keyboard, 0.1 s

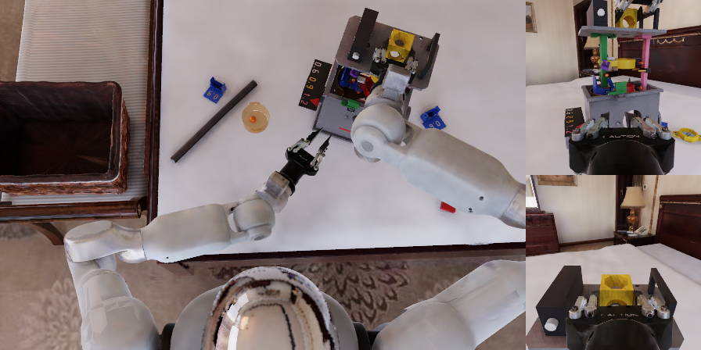R 315 879 591, 31 36 88, 94 1 -34, 48. L 171 1066 453, 61 17 77, 79 0 -62, 26. Camera 1278, 1 95 31, 100 -1 0

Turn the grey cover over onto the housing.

R> f11 x44
